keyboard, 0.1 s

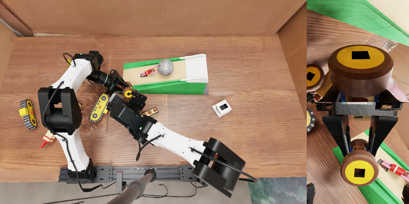R -105 708 259, -23 57 79, 56 -58 59, 86. L -128 748 322, 80 57 -17, 55 -59 60, 31. Camera 850, 0 95 33, 100 0 0

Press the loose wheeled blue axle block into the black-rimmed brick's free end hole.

R> a3 f4 w4 L> x31
